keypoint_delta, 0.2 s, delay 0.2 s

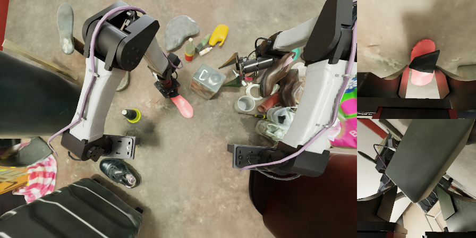R 200 579 277, -87 49 -4, 36 59 -72, 87. L -63 702 234, 1 100 2, 77 -2 64, 55. Camera 741, -4 99 11, 100 4 0

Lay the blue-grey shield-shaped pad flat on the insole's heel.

R500500500498497503502503497 L496496500468501471529499523
